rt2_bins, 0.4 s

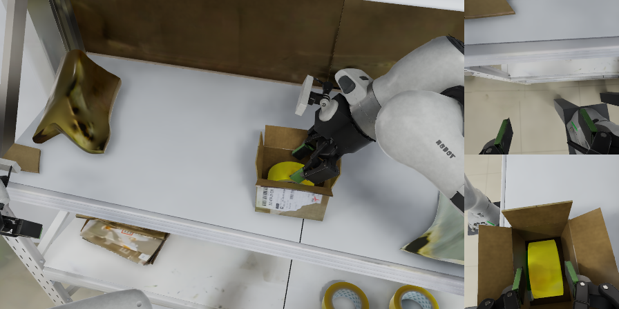R 305 -51 535, 0 58 -82, 100 -1 0, 57. L 148 490 410, 42 -1 -91, 0 -100 2, 88. Camera -235 -14 1143, 67 11 -74, 16 -99 0

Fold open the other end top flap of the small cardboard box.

0 129 130 118 128 128 128 90 132 105 156 127 148 138 0
